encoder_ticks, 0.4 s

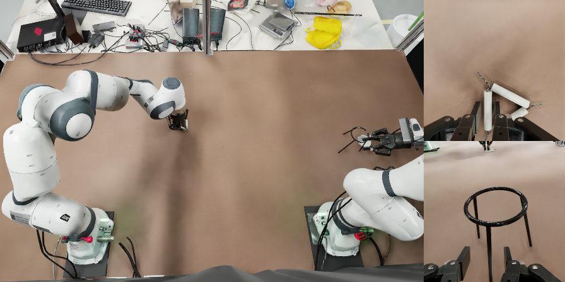R joints -52 24 -3 -128 39 102 -157, 327 -725 79, 15 82 -55, 97 -23 -8, 46. L joints -18 34 -21 -115 20 145 -110, 471 158 17, 0 0 -100, 85 -53 0, 21. Camera -146 28 1152, 42 -2 -91, -3 -100 1
1461,2323,2013,592,2488,3207,261,46,1846,2434,1814,738,2281,3703,797,21

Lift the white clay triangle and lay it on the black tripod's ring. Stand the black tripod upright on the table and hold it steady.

1458,2323,2018,584,2510,3213,257,46,1844,2434,1815,738,2281,3704,797,21
